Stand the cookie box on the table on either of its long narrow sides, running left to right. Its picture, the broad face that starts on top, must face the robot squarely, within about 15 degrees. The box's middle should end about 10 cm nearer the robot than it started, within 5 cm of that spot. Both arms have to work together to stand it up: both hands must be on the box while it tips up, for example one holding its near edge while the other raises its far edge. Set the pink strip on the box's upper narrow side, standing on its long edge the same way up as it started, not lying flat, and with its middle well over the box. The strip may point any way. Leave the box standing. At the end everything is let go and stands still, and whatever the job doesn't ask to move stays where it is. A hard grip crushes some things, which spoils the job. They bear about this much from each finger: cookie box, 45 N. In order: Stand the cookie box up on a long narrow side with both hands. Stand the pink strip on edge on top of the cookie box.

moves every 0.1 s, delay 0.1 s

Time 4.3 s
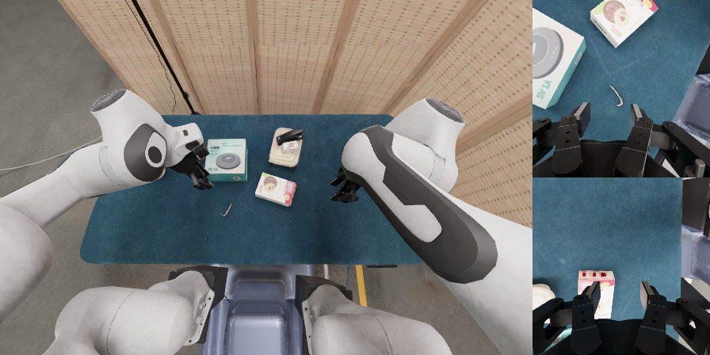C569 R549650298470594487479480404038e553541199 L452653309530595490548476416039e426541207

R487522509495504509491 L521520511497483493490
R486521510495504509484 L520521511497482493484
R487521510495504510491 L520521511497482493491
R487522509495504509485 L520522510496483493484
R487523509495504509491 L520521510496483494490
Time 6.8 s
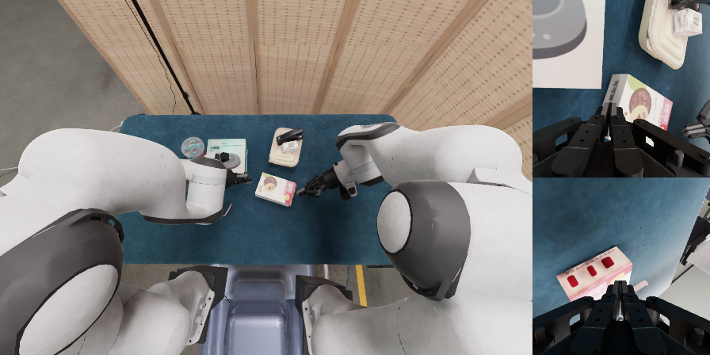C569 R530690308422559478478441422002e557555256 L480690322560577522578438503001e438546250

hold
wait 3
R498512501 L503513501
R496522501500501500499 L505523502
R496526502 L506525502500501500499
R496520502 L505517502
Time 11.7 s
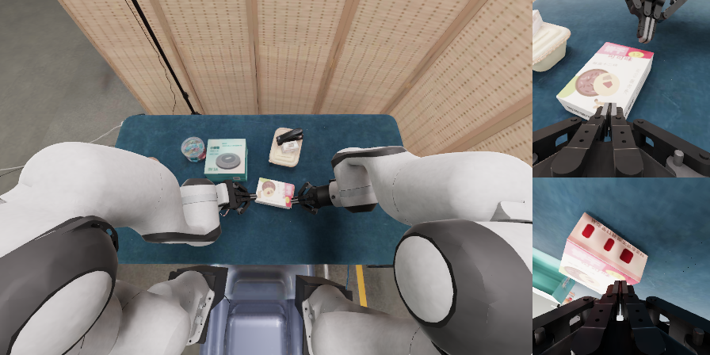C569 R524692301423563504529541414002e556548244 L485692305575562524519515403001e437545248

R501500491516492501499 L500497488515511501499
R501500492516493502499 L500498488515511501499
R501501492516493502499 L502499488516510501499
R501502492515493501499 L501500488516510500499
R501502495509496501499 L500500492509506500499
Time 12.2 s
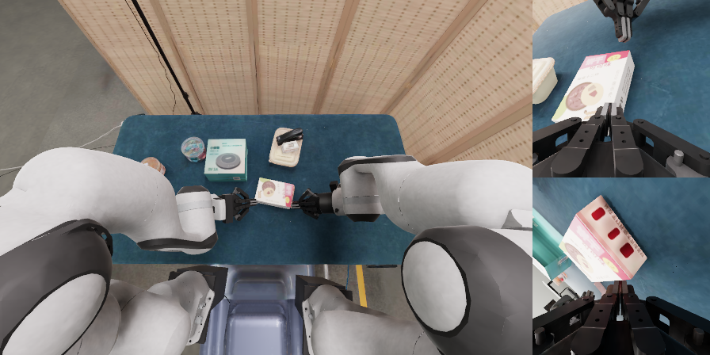C569 R524692297420559510539564434002e557547242 L486691299579556525499543410001e436545247

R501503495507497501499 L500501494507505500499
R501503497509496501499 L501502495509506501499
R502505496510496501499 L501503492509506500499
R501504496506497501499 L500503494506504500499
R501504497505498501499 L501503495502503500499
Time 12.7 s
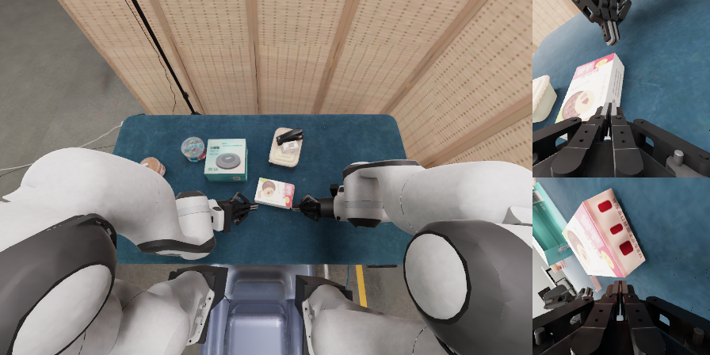C569 R525694294419557513542573446002e558548243 L486692296580554525490553416001e439546248

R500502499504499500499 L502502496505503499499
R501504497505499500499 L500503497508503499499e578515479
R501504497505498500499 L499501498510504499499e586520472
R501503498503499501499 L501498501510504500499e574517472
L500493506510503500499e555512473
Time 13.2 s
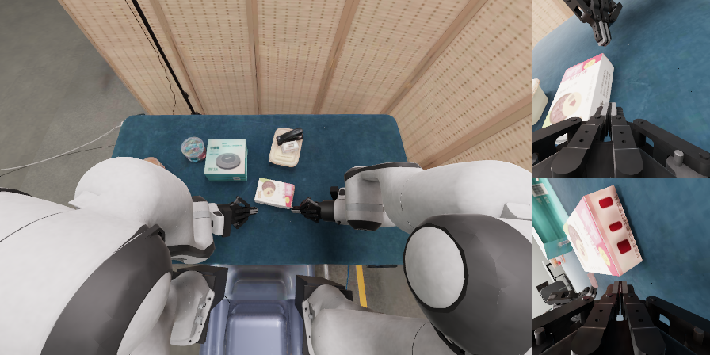C569 R525695293418555515543577452002e559548244 L486695293581554523488554417001e450548247

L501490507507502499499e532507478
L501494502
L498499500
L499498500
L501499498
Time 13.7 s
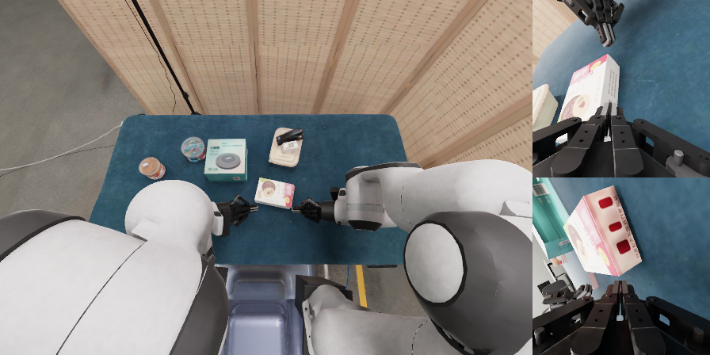C569 R525695293418555515542577452002e559549245 L486693295582552525486560421001e463551241

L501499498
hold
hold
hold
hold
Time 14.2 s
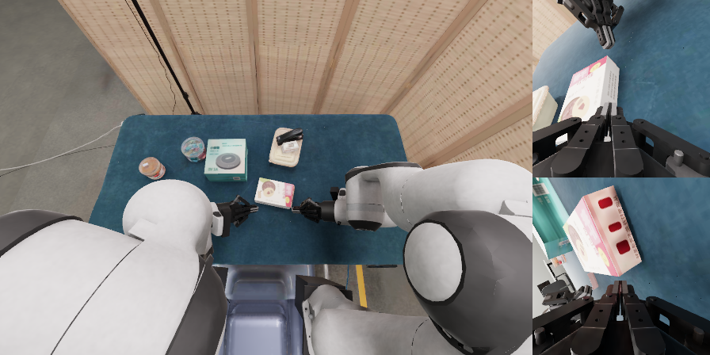C569 R525695293418555515542577452002e559549245 L486693295582552525486560421001e461550241

hold
R501500501493503499499 L499499502494495500499
R502499502487506498499 L497499504487490500499
R503497504485506497499 L497497506485488499499
R503494505485507498499 L497496508486489499499e485493495
R504495504485507498499 L496497508485489499499e486494496
R504496504485507498499 L497497508485489499499
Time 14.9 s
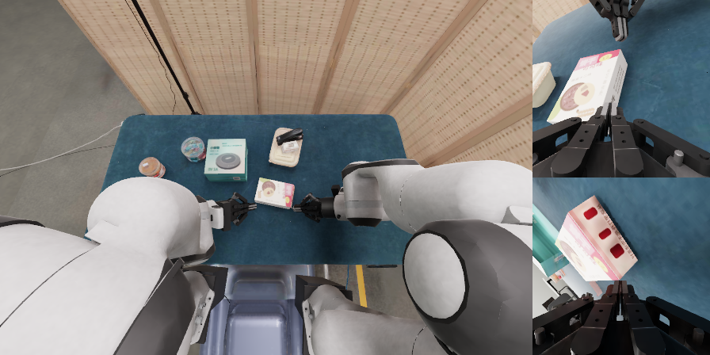C569 R526694295421560511537561429002e557548243 L484692297578557527504538408001e454547240

R503496504485507498499 L497496508485489499499
R503496505485507498499 L495496508485489499499
R504496504485507497499 L496497508485489500499
R504496505485506497499 L497498509486489499499
R503495505485507498499 L498498509485489499499
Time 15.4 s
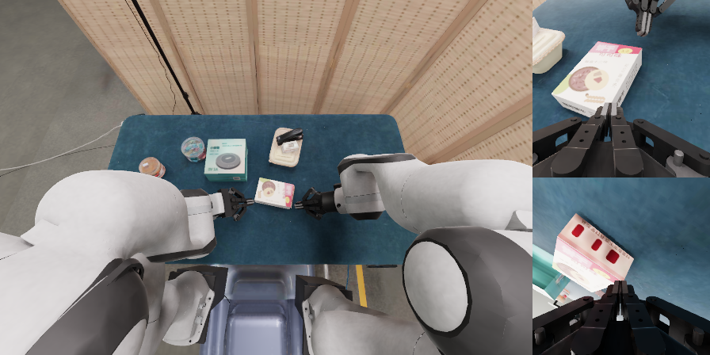C569 R528693297424565504529540413002e557547242 L482691301574562527523514404001e446544239

R503496505485507498499 L498498509485489499499
R504497505485507498499 L497498510485489500499
R503497505485507498499 L498498509485489499499
R502498506485507498499 L498499508485490499499
R502498506485506498499 L498499509485489499499
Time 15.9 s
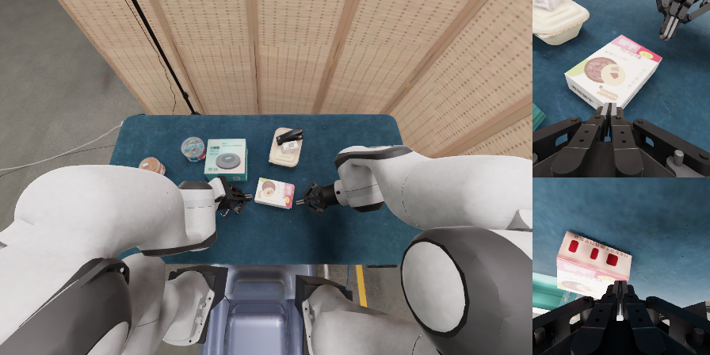C569 R529691300426567496516511402002e556547243 L481690305569568523544485411001e444544239

R502498506485506498499 L498500510485489499499
R502498507485507499499 L499500510485489499499
R502499506485507498499 L499501509485489500499e507502503
R501499507484507498499 L499501509485489500499e506502504
R501499507484507498499 L499501510485489499499
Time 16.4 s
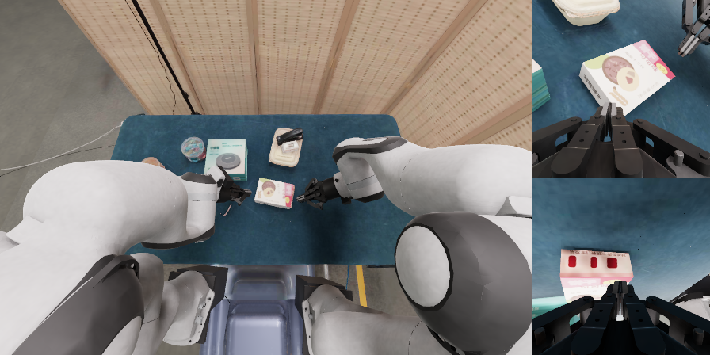C569 R530690303427567487502483401002e557549247 L479690310566573519561463430001e446545240

R501499507485507498499 L500501509485490499499
R501500506485507498499 L501502509484490499499
R499499507485507498499 L501502509484489499499
R499500507486506499499 L500502509486490499499
R500501506488505499499 L500503507488491500499
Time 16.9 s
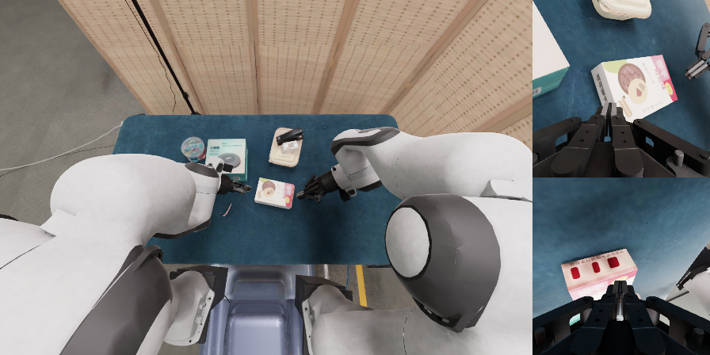C569 R529690306427564478489457410002e557552252 L479690314565575512571446456001e451547242

R500500504491504499499 L502503505490493500499
R499500504491504498499 L502503506490493499499
R498499504489505498499 L502503506489492499499
R499501504490504499499 L501503506490494499499
R501501503495502500499 L502502503495497500499
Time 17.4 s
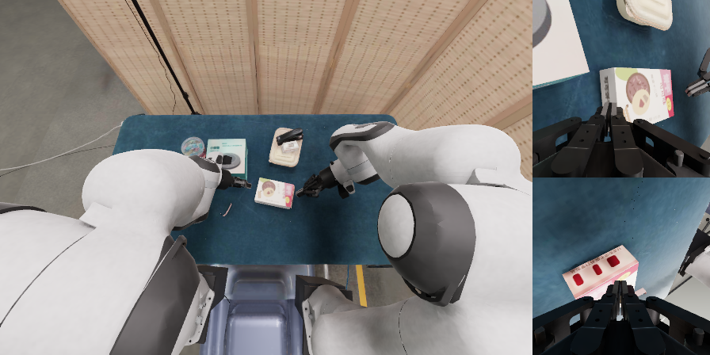C569 R529690308426562474482444420002e557555255 L479691317564576508575439475001e456549244

Le500501503
hold
hold
hold
hold
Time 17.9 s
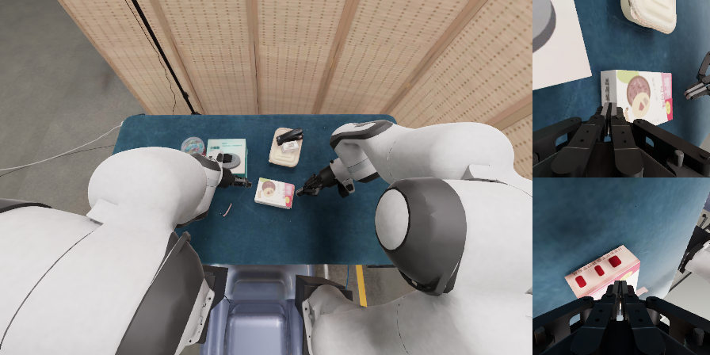C569 R529691308426561473481441421002e557556257 L480691318564576507575438477001e458550245

hold
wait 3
R499513500 L504513501
R498523500500501499499 L506524501500501500499
R498525501 L507525501
R497519503 L506518502
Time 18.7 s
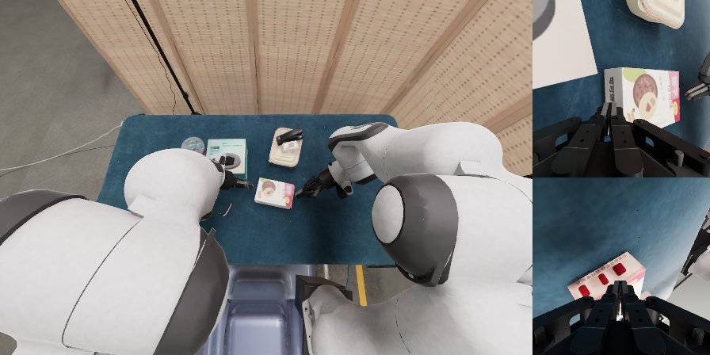C569 R528698307426562473480441422002e557558260 L481699317564577505576439477001e464554248

R497513504 L504511503
R496513503 L501512500
R493509502 L506508499
R492502504 L510500500
R491499504 L509498500
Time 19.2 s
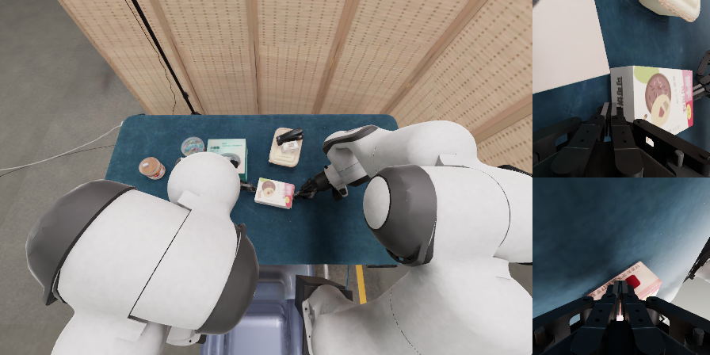C569 R527702308426562473480441422002e557561264 L483703317564576506575438477001e470559250

R492500503 L508498499
R491500503 L510498498
R489499503 L512498497
R487499503 L514498497
R487499503 L514498497
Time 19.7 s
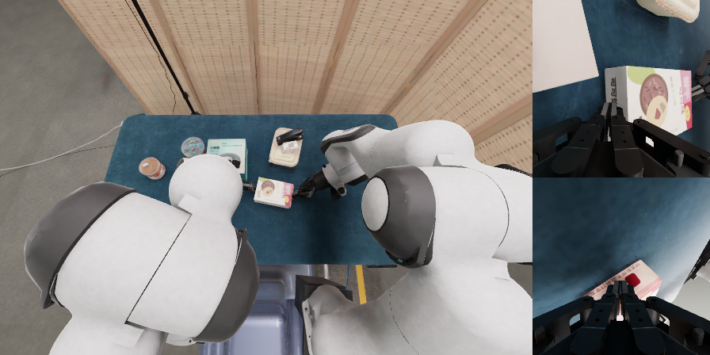C569 R526702309427563473479442421002e556561264 L484703317563577507576440477001e470558249

R487499503 L514498496e497498500
R487499503 L514498496e497498500
R487499503 L514498497
R487499503 L514498497499502498499
R487499503 L514498497499502498499
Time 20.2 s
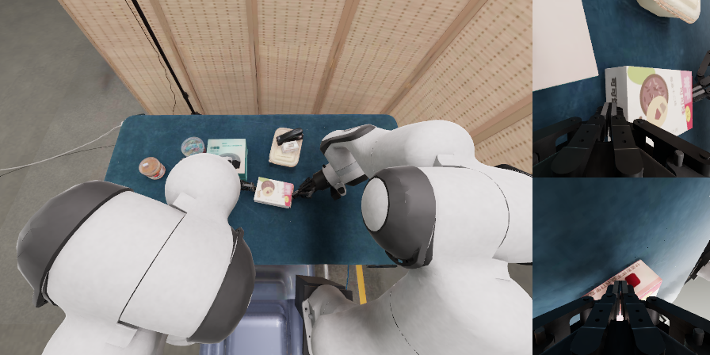C569 R526702309427563473479442421002e556561263 L484703317563578507577440477001e469558249

R487499503 L514498497499502497499
R487499502 L514498496499501497499
R487499503 L514498496499501497499
R487499502 L514498496
R487499502 L514498496
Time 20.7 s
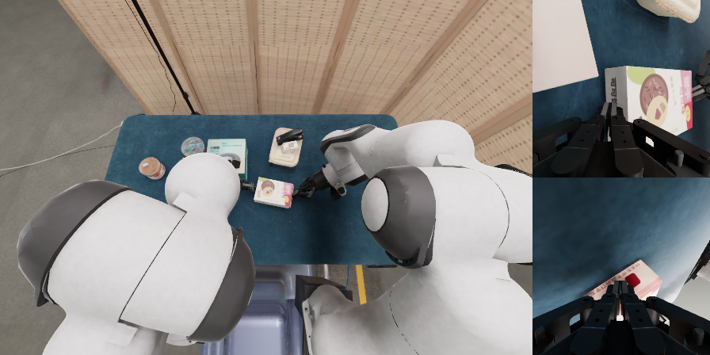C569 R526702309427563473479442421002e556561263 L484703317563578507577440477001e469558250

R487496502503499502499 L514495495502505496499
R488494501506498503499 L515492494504508495499
R488490500509497503499 L515489492507511493499
R489489498511496504499 L515487492509512492499
R489490499512495503499 L514488490509513491499
R489491499512495504499 L513490490510513491499
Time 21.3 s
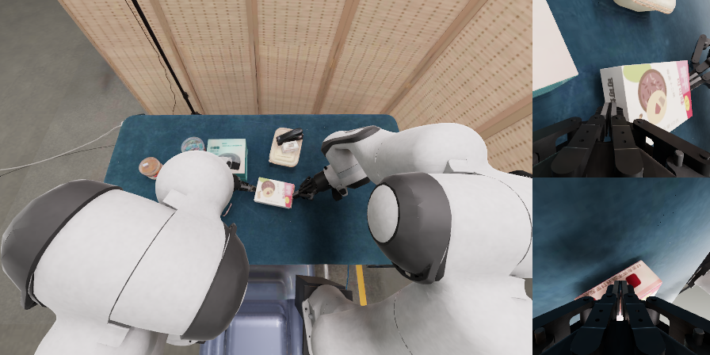C569 R526699308427565477486453413002e556558259 L485700316568573507569440459001e467557250

R489492499512494504499 L513491490510513491499
R488491498512494504499 L514490490510512491499
R488494499507497503499 L514492492506507493499
R487496500502500503499 L513495495502503496499
R487498502 L514496496500502498499
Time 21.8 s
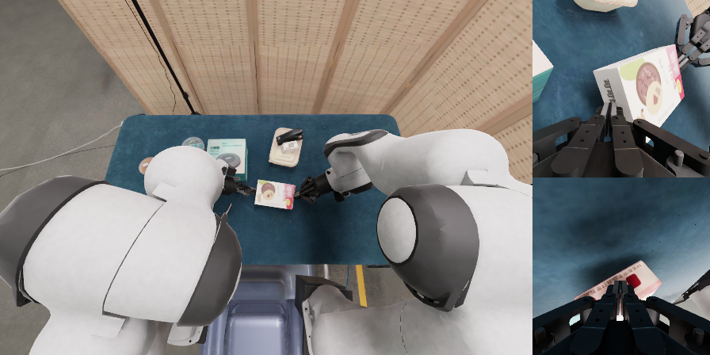C569 R526697307427567483494469405002e557554255 L484698314575566506556442441001e465556252

R488498502 L514496497500502498499
R488497502 L514496496499502497499
R487497502 L514495496499501497499
R487497502 L514495496499502497499
R487497502 L514496496500502497499
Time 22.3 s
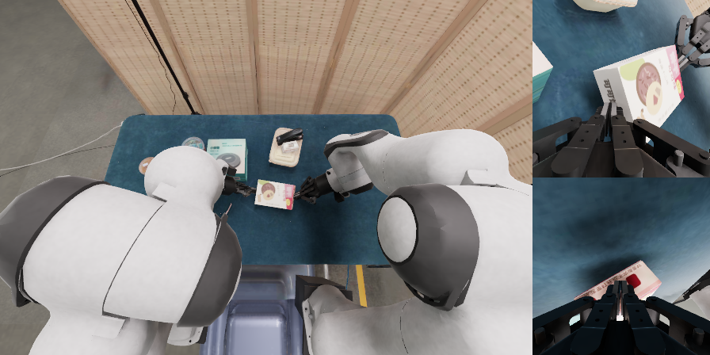C569 R526697307427566483494469405002e557554255 L485698314575566506556442441001e465556252

R487497502 L514496496500502497499
R488495500505497503499 L514494494505506495499
R488493499511494504499 L514492491509510493499
R487491496514493504499 L513491489511511491499
R486491495513493504499 L512491489512511491499
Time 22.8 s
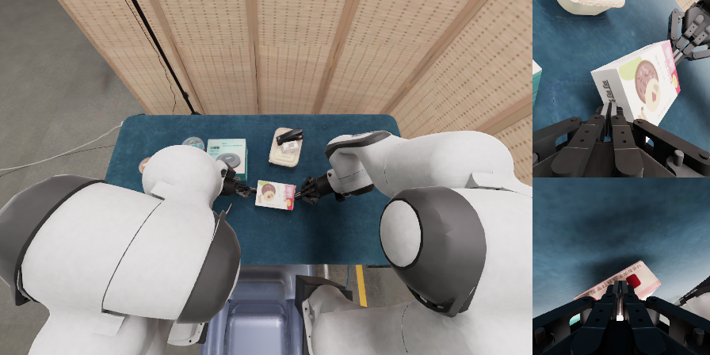C569 R527696306427567487501482402002e557553253 L485697313578562506547447429001e464556253

R487493495513493504499 L513491490513510492499
R487493496514493504499 L514492490513510492499
R487493495514493504499 L514492489513510493499
R486492494514493504499 L513492488513510492499
R486493494514492505499 L512492488513509493499
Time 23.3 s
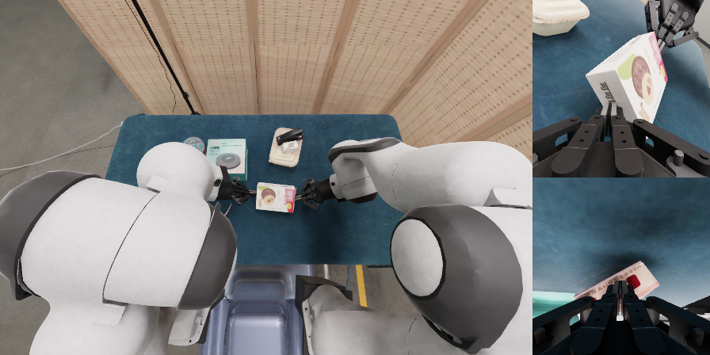C569 R527694303427568494514507401002e557550247 L485695309584553507530463412001e463557255

R486494494514492505499 L513492488513509493499
R486494494514492504499 L513493489514508494499
R486493494514493504499 L513493489514508494499e495498501
R485494493514492504499 L512494488514508496499e494496498
R486495493514492505499 L513493488514507497499
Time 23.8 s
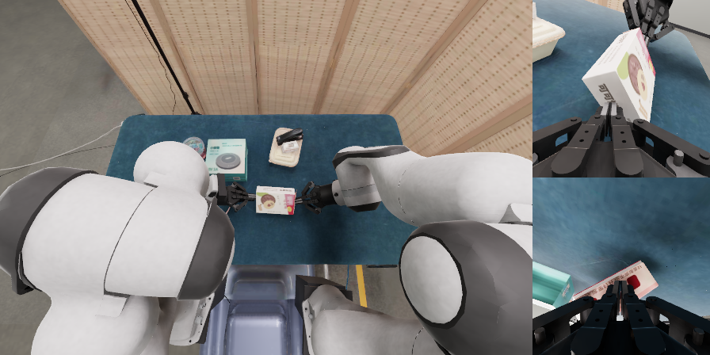C569 R527692301425566502527533410002e557548243 L485694305588546508516486402001e462556255

R486496493514492505499 L513492488514507498499
R486495492514492504499 L513492487515507499499
R485495492514492504499 L513493488515507499499
R485495493515492504499 L513493489515506499499
R486498492515492505499 L513495488515507499499
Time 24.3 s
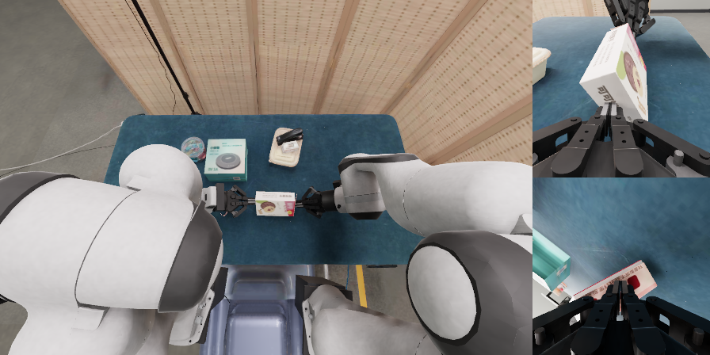C569 R527692298423563509537556426002e557547241 L485692300588545512506513401001e459554254

R486499491514492505499 L513496488514507500499
R486500492513493504499 L513497489513506499499
R486501494511494504499 L513497491512506499499
R486501495509495504499 L513497492510505499499e499498498
R488501496508495504499 L512499492508505499499e501500499
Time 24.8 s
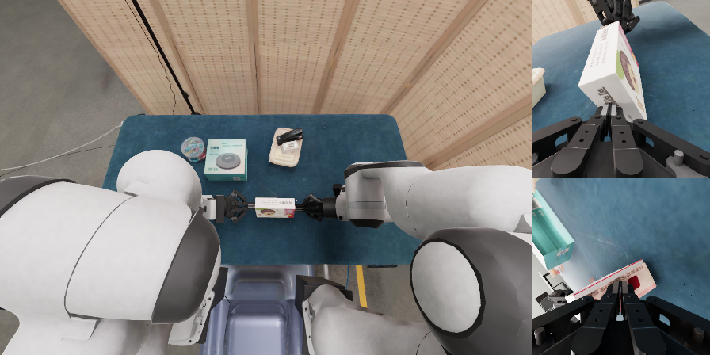C569 R527693294420559514543572445002e559547241 L485693297588546515497535406001e459554252

R490501497507496503499 L510500492507505498499
R490501497505497503499 L509499492505505498499
R490499499503498503499 L509499495502503498499
R490498501501499503499 L509498496
R490497501 L509498496
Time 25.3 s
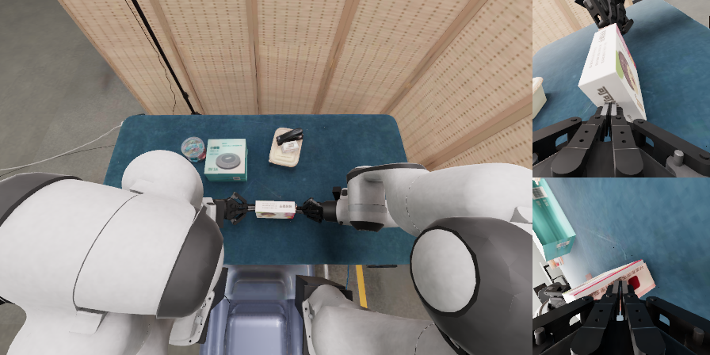C569 R527695293419557516544576452002e560548243 L485694296588544515494542409001e460554253

R490497501 L509498496
R490497501 L509498496
R490497501 L509498496
R490497501 L509498496
R490497501 L509498496
R497497501 L503498496
R503497501 L496498496
R513495501 L486495497
R522495502 L477493500
R526493502500500500516 L479492501496494503499
